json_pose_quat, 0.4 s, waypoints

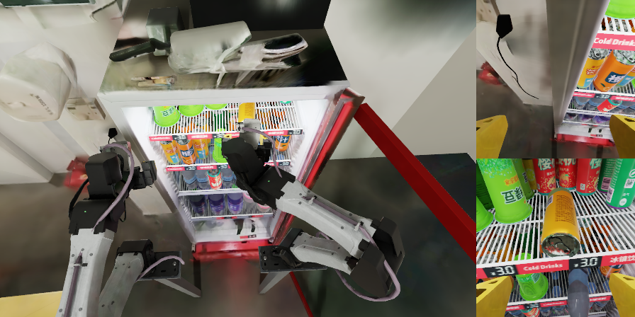R 293 -96 264, 94 -5 -33, -6 -100 -3, 83. L 237 241 220, 81 7 -58, 10 -99 3, 85. Camera -151 -48 852, 53 -3 -84, -6 -100 0
{"right": {"position": [0.293, -0.096, 0.264], "rotation": [0.005, 0.814, -0.034, 0.580], "gripper": 0.083}, "left": {"position": [0.237, 0.241, 0.220], "rotation": [0.010, -0.888, -0.052, -0.457], "gripper": 0.085}}

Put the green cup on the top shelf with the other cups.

{"right": {"position": [0.308, -0.097, 0.257], "rotation": [0.030, 0.800, -0.037, 0.598], "gripper": 0.082}, "left": {"position": [0.243, 0.198, 0.188], "rotation": [0.026, -0.855, -0.087, -0.511]}}
